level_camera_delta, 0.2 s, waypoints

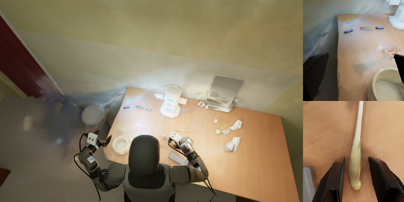R 157 1061 361, -30 92 24, 61 -1 79, 29. L -283 907 371, 40 29 87, 91 -6 -40, 82. Camera 1074, 0 83 56, 100 0 0

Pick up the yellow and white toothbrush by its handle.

R500500500500500500496 L500500500
